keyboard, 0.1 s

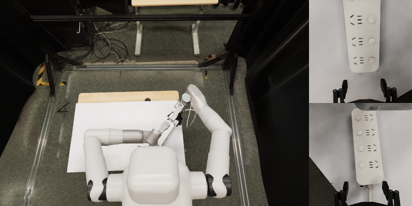R 137 1281 406, -32 86 -40, -79 0 62, 70. L 1 1284 237, 3 100 2, 82 -1 -58, 70. Camera 1368, 0 92 39, 100 0 0

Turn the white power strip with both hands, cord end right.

R> a1 f1 w1 q1 L> d1 f1 j1
